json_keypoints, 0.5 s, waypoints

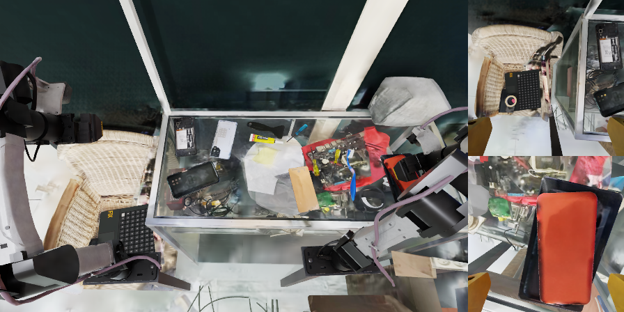R 233 -544 101, 22 10 -97, 25 -97 -4, 94. L 271 354 307, 47 0 -88, 2 -100 1, 94. Camera -96 -16 865, 46 0 -89, -3 -100 -1
{"right": {"points": [206.5, -555.4, 217.1, 218.5, -488.7, 102.9, 247.0, -598.9, 98.3]}, "left": {"points": [214.8, 354.3, 412.7, 272.4, 297.1, 307.5, 270.5, 411.1, 306.3]}}

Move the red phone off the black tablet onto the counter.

{"right": {"points": [204.9, -575.3, 152.7, 217.3, -511.0, 37.2, 246.7, -621.1, 35.3]}}
